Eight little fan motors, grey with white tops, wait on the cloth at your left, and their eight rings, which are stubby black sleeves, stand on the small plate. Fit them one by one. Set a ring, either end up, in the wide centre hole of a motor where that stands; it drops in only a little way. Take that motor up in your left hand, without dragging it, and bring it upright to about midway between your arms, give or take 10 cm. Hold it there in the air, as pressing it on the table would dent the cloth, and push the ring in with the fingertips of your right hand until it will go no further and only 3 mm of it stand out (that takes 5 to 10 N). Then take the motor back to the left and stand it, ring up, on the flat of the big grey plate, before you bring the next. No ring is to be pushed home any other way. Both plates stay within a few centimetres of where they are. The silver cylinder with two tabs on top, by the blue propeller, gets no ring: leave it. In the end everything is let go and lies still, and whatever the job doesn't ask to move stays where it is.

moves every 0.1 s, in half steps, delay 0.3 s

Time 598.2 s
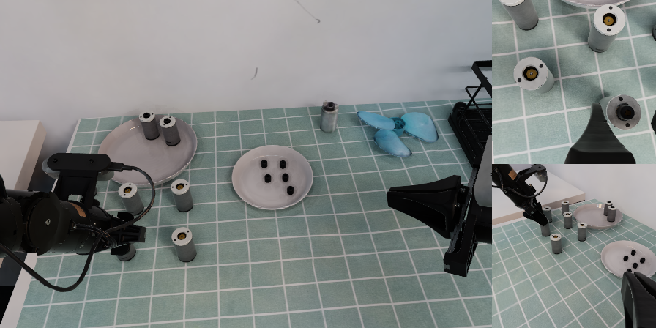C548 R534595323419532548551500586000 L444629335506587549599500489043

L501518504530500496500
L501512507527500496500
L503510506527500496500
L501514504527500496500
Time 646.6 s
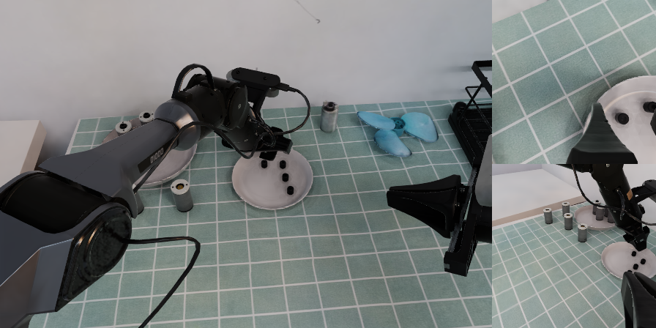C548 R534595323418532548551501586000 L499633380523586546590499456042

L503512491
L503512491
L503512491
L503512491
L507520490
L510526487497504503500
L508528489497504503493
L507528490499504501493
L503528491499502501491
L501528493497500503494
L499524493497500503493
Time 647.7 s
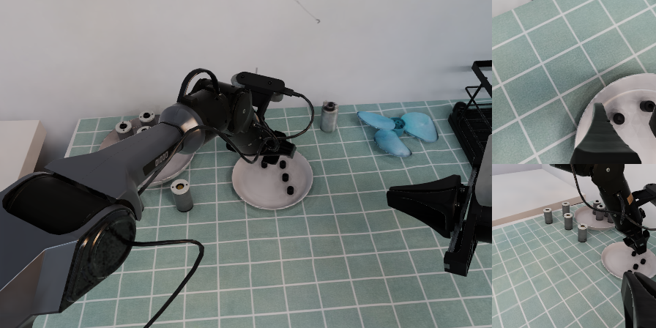C548 R534595323418532548551501586000 L500635380524586545589499455036

L497522494496500501495
L497518494497500500493
L496518496497500500495
L494516494
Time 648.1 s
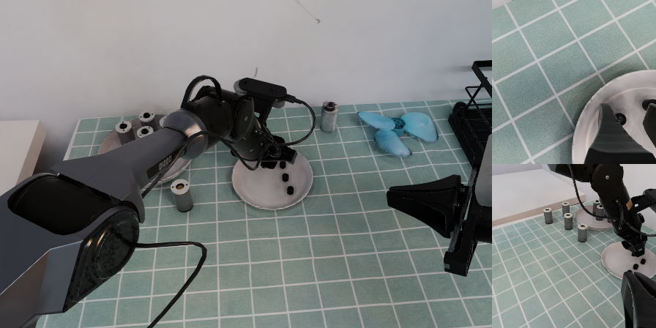C548 R534595323418532548551501586000 L501638379524586545589500454027

L493516496
L493514496
L493514496
L493512496
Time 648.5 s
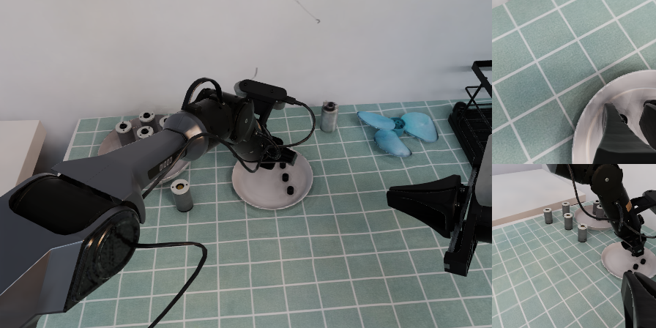C548 R534595323418532548551501586000 L501639379524586546589500453022

L494512494
L494514494
L494514494
L493512496
L493512496
L494512494
L494512494
L493512496
L494512494
L494514494
L493516493
L490520490
L489520492
L491514494
L493506496
L494506497
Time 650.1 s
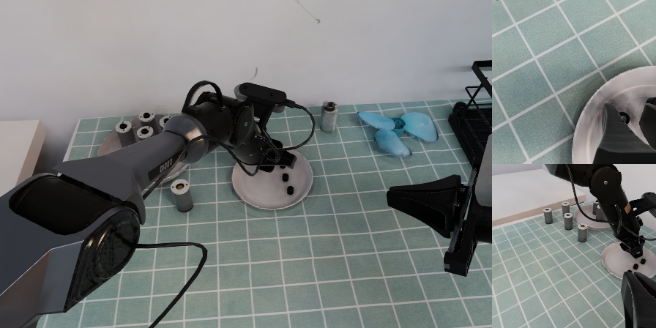C548 R534595323418532548551501586000 L500640379524586545588500453022

L494506497
L493506496
L493506496
L494506497
L494504497
L494504497
L494504497
L494504497
L494504497
L496504496497498500485
L496504496499498501485
L494502497499498501493
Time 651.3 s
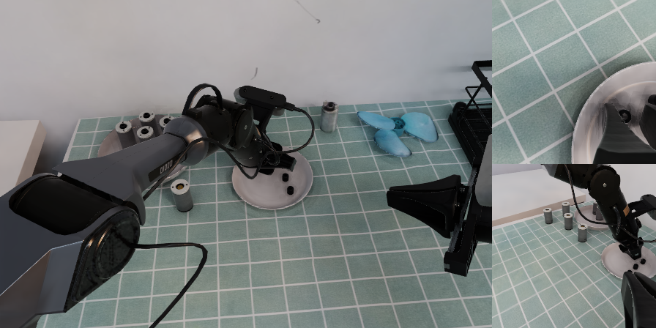C548 R534595323418532548551501586000 L501641378524586545588500453022

L494502497
L496502499
L496502499
L496502496499498501504
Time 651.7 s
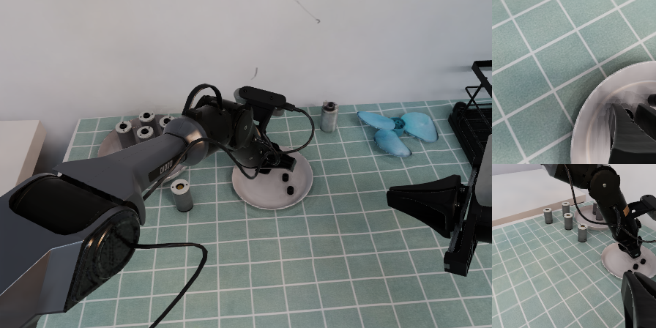C548 R534595323418532548551501586000 L500641378524586545589500454011

L496502499
L496502499
L494502497
L496502499
L496502499
L494502497
L494502497
L497502497
L496502499
L494502497
L494502497
L494504497
L496494499
L496484499
L489462494
L484442493
L463420483500494500500
L442410476501492501500
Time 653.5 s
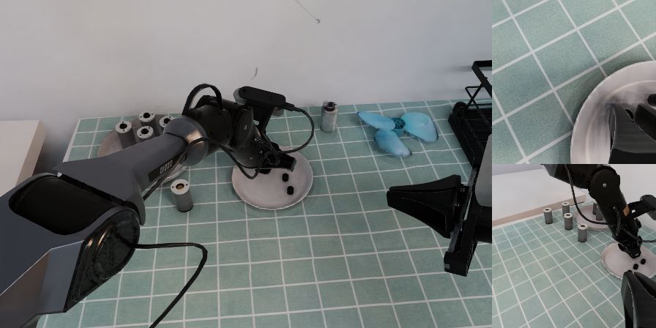C548 R534595323418532548551501586000 L500641378524586544589499454011

L408422460500486500500
L385438446499482501500
L367460436499478501500
L361472433501474501500
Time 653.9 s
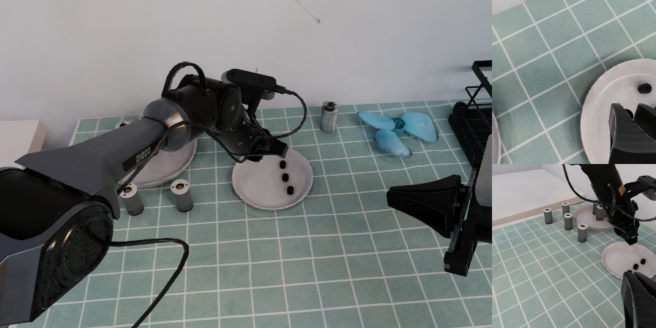C548 R534595323418532548551501586000 L495629375523586545590499456011

L358480430503472500500
L357482429503470500500
L357484429503468500500
L358486430503466500500
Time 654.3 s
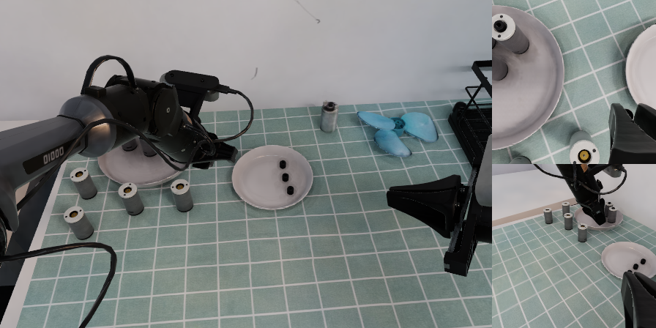C548 R534595323418532548551501586000 L470622362515588546595499469011

L365494443503464500500
L372500453503464500500
L394508468503470500500
L412514481503474500500
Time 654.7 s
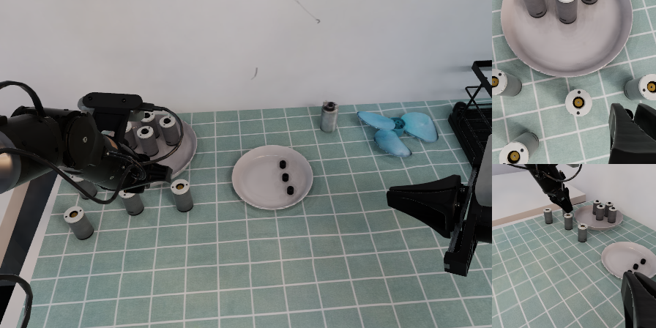C548 R534595323418532548551501586000 L447621350506587548599500488011

L442512490503482500500
L463508497503488500500
L482504499503494500500
L492500500
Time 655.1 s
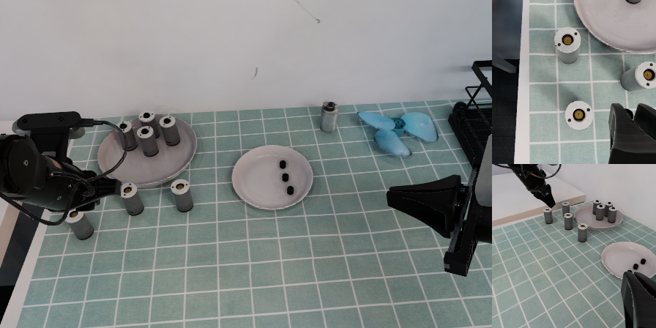C548 R534595323418532548551501586000 L431623346498587549600500503011

L496500499
hold
hold
hold
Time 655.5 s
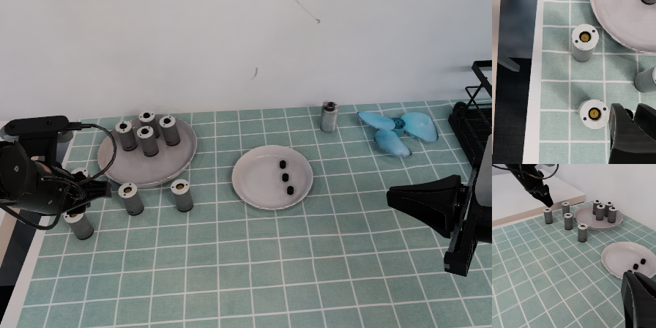C548 R534595323418532548551501586000 L430623346498587550600500505011

hold
hold
hold
hold
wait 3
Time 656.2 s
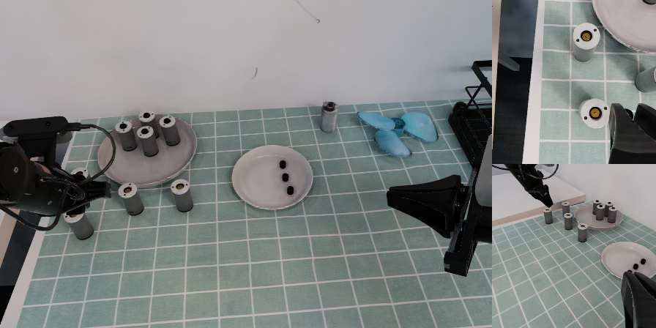C548 R534595323418532548551501586000 L429623346497587550600500506011

hold
L489506500500496500500
L477512497500494500500
L473516499500492500500
L475518497499494501500
L484520499
L490522499
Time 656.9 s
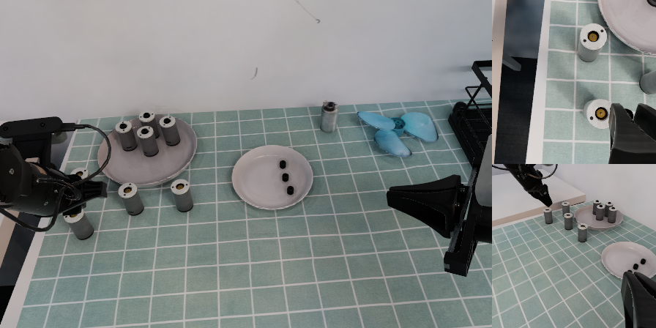C548 R534595323418532548551501586000 L427624346496586550600499508011

L496522499
L499520499
L500518500
L500516500
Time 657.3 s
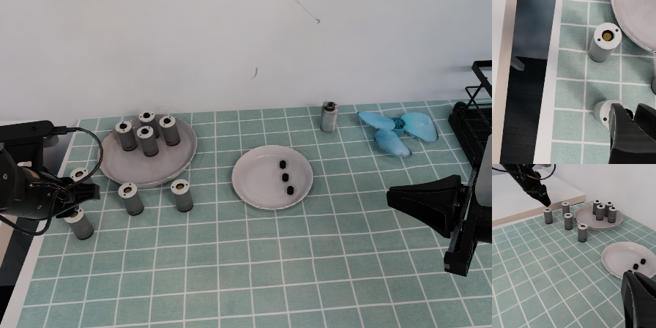C548 R534595323418532548551501586000 L425625346495586551599500511011

L501516499
L500514497
L500514497
L501512499
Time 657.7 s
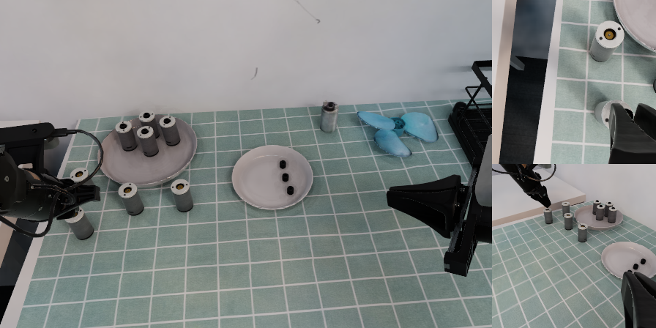C548 R534595323418532548551501586000 L424626346495586551599500511011

L500512500
L500512500
L500512500
L500512500
L500512500
L500508500
hold
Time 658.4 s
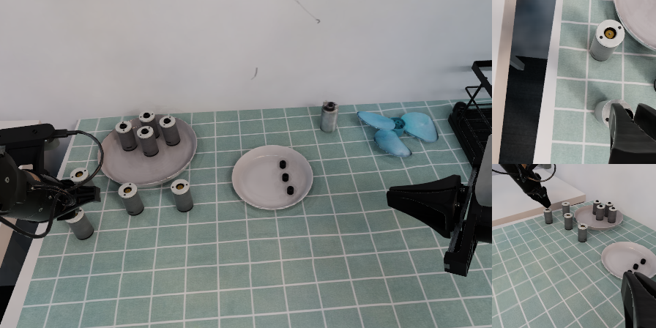C548 R534595323418532548551501586000 L424626346495586551599500511011

hold
hold
L500506500
L500512500499500499500
